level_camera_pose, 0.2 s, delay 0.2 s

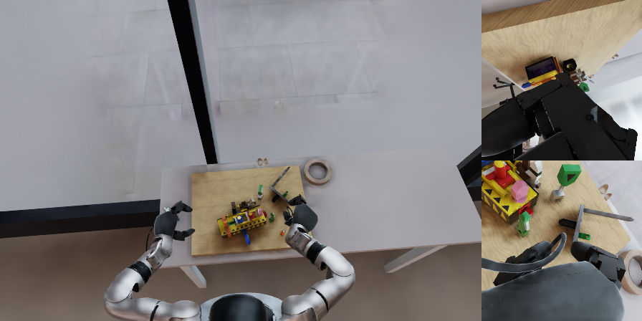R 145 1078 411, -41 72 56, 48 -35 80, 25, tips -11 61 126, -12 93 124, -47 34 57. L -193 1032 358, 82 51 28, -13 -32 94, 53, tips 29 45 122, 32 108 127, 51 33 44. Camera 1173, -2 87 49, 100 2 0
R536770353459572556548465580025t500500500i500500500m500500500 L452758339582551528487468594053t500500500i500500500m500500500

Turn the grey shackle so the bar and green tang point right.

R537772357470574560557464574021 L445755336587539530487460591060t500501500
